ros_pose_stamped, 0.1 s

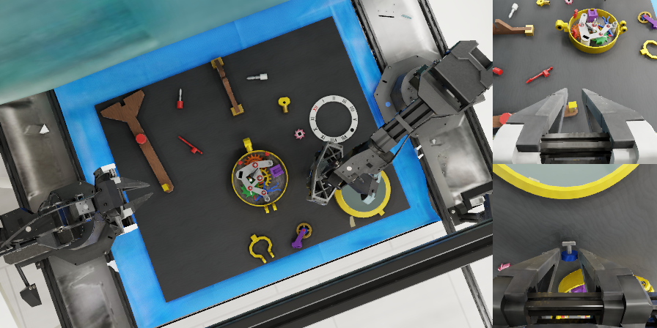R -97 -144 45, 8 18 -98, -79 61 5, 18. L 2 248 202, 0 -82 -58, -100 -1 1, 15. Camera -108 43 1361, 7 -2 -100, -35 -94 0
right_pose: {position: {x: -0.0971, y: -0.1435, z: 0.0445}, orientation: {x: -0.438, y: 0.893, z: 0.065, w: 0.076}}
right_gripper: {position: 0.0178}
left_pose: {position: {x: 0.0020, y: 0.2480, z: 0.2024}, orientation: {x: 0.633, y: -0.623, z: 0.323, w: 0.326}}
left_gripper: {position: 0.0153}

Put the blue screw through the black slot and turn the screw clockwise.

right_pose: {position: {x: -0.1033, y: -0.1250, z: 0.0682}, orientation: {x: -0.398, y: 0.911, z: 0.077, w: 0.075}}
right_gripper: {position: 0.0000}
left_pose: {position: {x: 0.0018, y: 0.2480, z: 0.2025}, orientation: {x: 0.633, y: -0.623, z: 0.323, w: 0.326}}
left_gripper: {position: 0.0162}
